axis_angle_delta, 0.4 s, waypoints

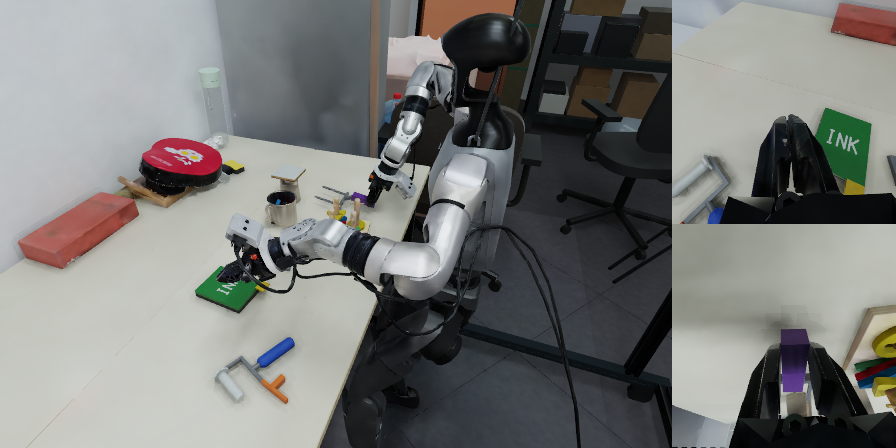R 231 -150 31, 34 0 -94, 0 100 0, 20. L 359 340 131, 84 29 -45, 33 -95 -1, 2. Camera -16 792 627, 28 -77 -57, -94 -35 0

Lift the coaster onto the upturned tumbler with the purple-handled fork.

right position: 0.4 -0.2 -1.4; rotation: -0.39 -0.89 0.22 1.3; gripper: 0.0
left position: 0.0 0.0 0.0; rotation: 0.27 0.96 0.06 0.1; gripper: 0.2
